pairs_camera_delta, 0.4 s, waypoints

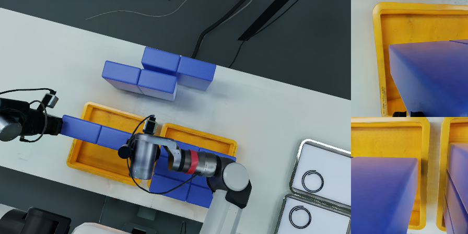R -121 115 987, -14 4 99, 95 29 12, 0. L -428 27 998, 31 7 95, 91 26 -32, 0. Camera 1269, -1 -8 -100

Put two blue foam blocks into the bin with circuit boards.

R: position x=-11 y=+4 z=-3 rotation rx=+0.6 ry=-1.5 rz=-0.8 | L: position x=+4 y=+7 z=-2 rotation rx=-0.8 ry=+1.3 rz=-0.2
